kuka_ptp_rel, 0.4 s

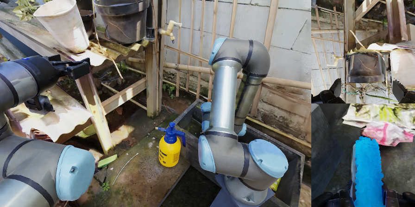R joints 49 -32 130 -186 -114 -84, 316 -544 48, -30 -28 -91, -70 71 1, 48. L joints 50 -126 139 -183 -88 3, 408 149 758, 78 -60 -19, 62 79 5, 88. Camera -86 138 961, 68 -35 -65, -46 -89 0

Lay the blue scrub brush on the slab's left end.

R: PTP_REL {A1 0.07, A2 -3.87, A3 1.41, A4 2.48, A5 0.00, A6 0.07}
R: GRIP(8.2)
